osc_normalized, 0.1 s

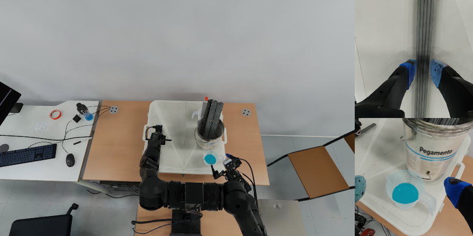R 222 -160 193, 80 45 -40, 52 -85 7, 93. L 385 198 15, 28 0 -96, -1 -100 -1, 17. Camera -81 45 1240, 47 3 -88, 4 -100 -1

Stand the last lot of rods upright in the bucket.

[0.000, 0.000, 0.000, 0.000, 0.000, 0.000, -1.00, 0.000, -0.008, 0.128, -0.010, -0.047, -0.005, 0.74]
